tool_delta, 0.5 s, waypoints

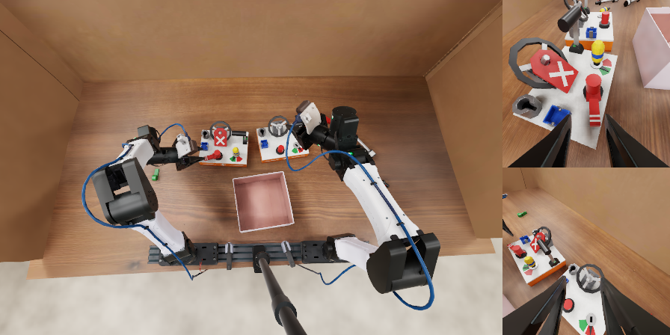R 137 655 363, -59 47 66, 71 -10 70, 40. L -189 810 317, 81 54 25, 28 3 -96, 37. Camera 899, 0 95 31, 100 0 0

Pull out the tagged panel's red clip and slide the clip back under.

R500500500500500500501 L492510507499505496501
